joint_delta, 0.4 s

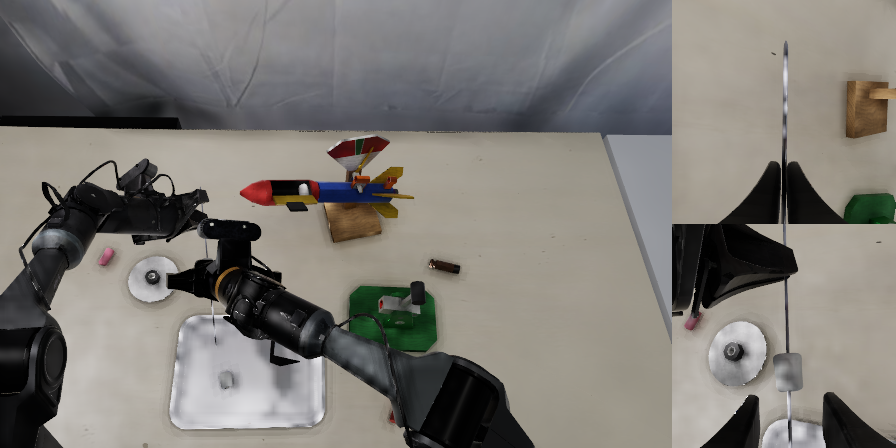R joints 59 118 -97 -19 38 67, 324 148 173, 52 39 -76, 17 -92 -35, 32. L joints 3 110 -74 -50 48 16, 435 190 139, 37 -54 -76, 15 -77 62, 2. Camera -4 -3 926, 48 -5 -88, -2 -100 4

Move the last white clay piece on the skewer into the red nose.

R500504499502496496501 L500500500500500500498
